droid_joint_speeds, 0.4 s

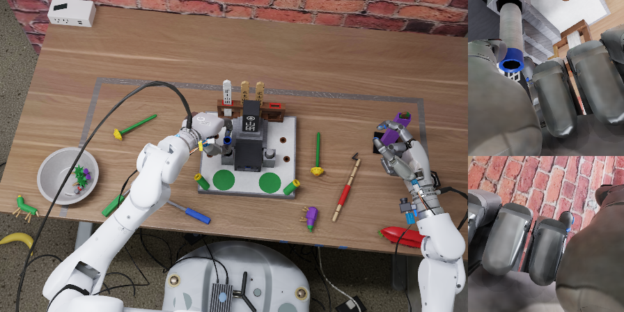R joints -80 -31 25 -114 41 -6 25, 505 -297 317, 37 90 24, -90 28 34, 34, tips -26 -142 240, -22 -183 240, -2 -142 143, 18 -144 136, 36 -150 126. L joints 45 32 26 -126 55 23 -58, 527 63 157, 2 -26 -97, 100 5 1, 19, tips -43 149 229, -44 176 230, -14 143 136, 7 145 130, 26 152 122. Camera -9 -10 1352, 38 4 -92, 10 -100 0

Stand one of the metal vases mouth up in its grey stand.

[0.00, 0.00, 0.00, 0.00, 0.00, 0.00, 0.00, 0.62, 0.000, 0.000, 0.000, 0.000, 0.000, 0.000, 0.000, 0.000, 0.000, 0.000, 0.000, 0.000, 0.000, 0.000, 0.000, 0.02, 0.00, 0.01, 0.03, 0.00, -0.02, 0.04, 0.89, 0.000, 0.000, 0.000, 0.000, 0.000, 0.000, 0.000, 0.000, 0.000, 0.000, 0.000, 0.000, 0.000, 0.000, 0.000]
